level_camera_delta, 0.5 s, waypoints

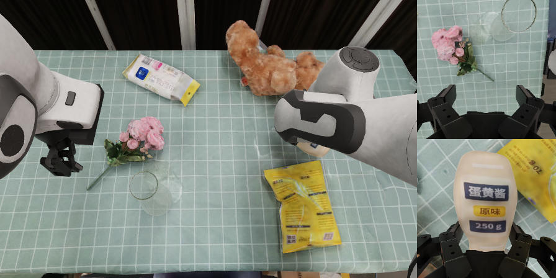R 271 723 309, 0 100 -1, -61 -1 -79, 63. L -241 513 187, -1 100 -1, -5 -1 -100, 85. Camera 814, 1 93 37, 100 -2 0

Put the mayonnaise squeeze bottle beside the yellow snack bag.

R607529487500548500461
